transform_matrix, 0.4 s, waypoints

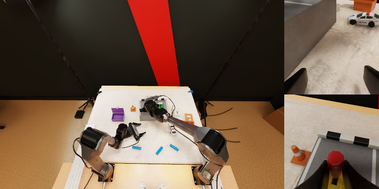R 429 39 139, 76 27 -59, 33 -94 0, 16. L 272 75 46, 44 -81 -37, -88 -48 0, 70. Camera -68 43 876, 63 4 -77, 2 -100 -3
right matrix: 0.561 0.329 0.759 0.429 0.196 -0.944 0.265 0.039 0.804 0.000 -0.594 0.139; gripper: 0.016
left matrix: 0.181 -0.877 0.444 0.272 -0.327 -0.480 -0.814 0.075 0.928 0.002 -0.373 0.046; gripper: 0.070

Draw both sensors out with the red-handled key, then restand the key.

right matrix: 0.586 0.049 0.809 0.427 0.031 -0.999 0.037 0.040 0.810 0.004 -0.587 0.156; gripper: 0.000
left matrix: 0.189 -0.874 0.447 0.271 -0.326 -0.485 -0.811 0.074 0.926 0.008 -0.377 0.044; gripper: 0.072
